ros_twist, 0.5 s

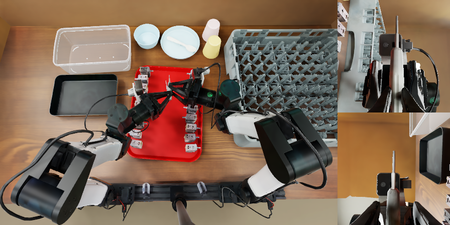R 340 11 190, 31 95 -2, -3 -1 -100, 34. L 315 24 192, 58 -82 -2, 3 -1 100, 11. Camera 60 28 787, 31 -1 -95, -2 -100 0

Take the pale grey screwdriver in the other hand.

right_twist: {linear: {x: 0.001, y: 0.000, z: -0.003}, angular: {x: 0.00, y: 0.01, z: 0.01}}
right_gripper: {position: 0.024}
left_twist: {linear: {x: 0.000, y: 0.000, z: 0.002}, angular: {x: 0.00, y: -0.01, z: 0.00}}
left_gripper: {position: 0.000}
